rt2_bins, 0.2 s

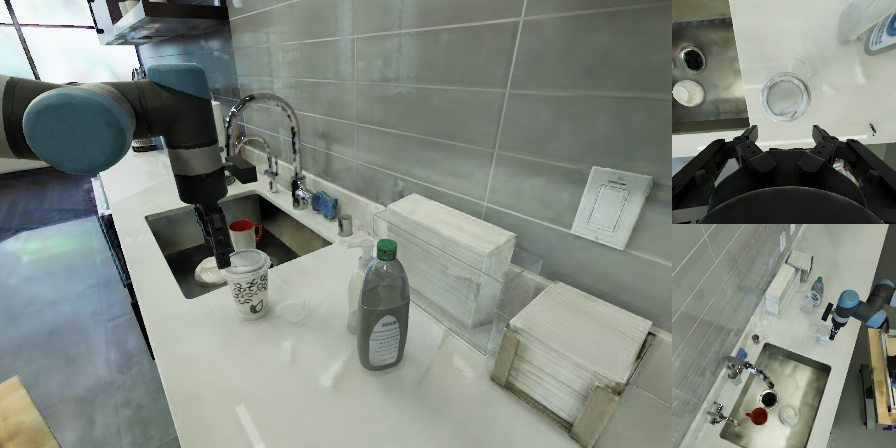R 438 -79 157, 0 0 -100, -37 -93 0, 85. Camera 163 -550 461, 72 53 -45, 59 -81 -2

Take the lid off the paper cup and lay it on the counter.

0 130 127 112 128 128 128 0
